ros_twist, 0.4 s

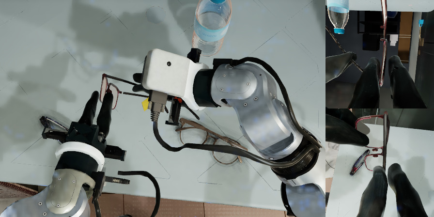R 375 61 262, 32 80 -51, 95 -26 18, 2. L 355 119 258, 90 -25 -35, 25 97 -4, 8. Camera 158 48 847, 29 -3 -96, -9 -100 0

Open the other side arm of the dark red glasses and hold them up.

right_twist: {linear: {x: -0.016, y: -0.003, z: 0.009}, angular: {x: -0.32, y: 0.00, z: -0.07}}
right_gripper: {position: 0.000}
left_twist: {linear: {x: -0.006, y: 0.025, z: -0.003}, angular: {x: 0.64, y: -0.25, z: 0.13}}
left_gripper: {position: 0.000}
